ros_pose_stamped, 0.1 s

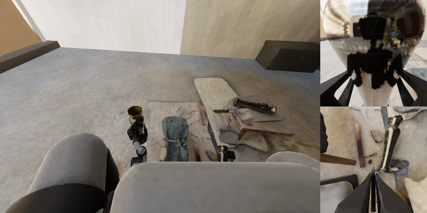R 280 -354 265, 41 -8 -91, -19 -98 0, 10. L 509 206 411, 100 9 3, 9 -100 1, 77. Base. Camera 64 60 1053, 70 0 -71, 0 -100 1
right_pose: {position: {x: 0.2805, y: -0.3535, z: 0.2646}, orientation: {x: 0.973, y: -0.093, z: 0.211, w: 0.022}}
right_gripper: {position: 0.0099}
left_pose: {position: {x: 0.5092, y: 0.2057, z: 0.4110}, orientation: {x: -0.696, y: -0.032, z: -0.717, w: 0.029}}
left_gripper: {position: 0.0773}
base: {forward: 0.0000, left: 0.0000, turn_left: 0.000}

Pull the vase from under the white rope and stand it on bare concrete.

right_pose: {position: {x: 0.2901, y: -0.3534, z: 0.2560}, orientation: {x: 0.973, y: -0.093, z: 0.211, w: 0.022}}
right_gripper: {position: 0.0041}
left_pose: {position: {x: 0.5024, y: 0.2314, z: 0.3949}, orientation: {x: -0.699, y: -0.043, z: -0.712, w: 0.041}}
left_gripper: {position: 0.0360}
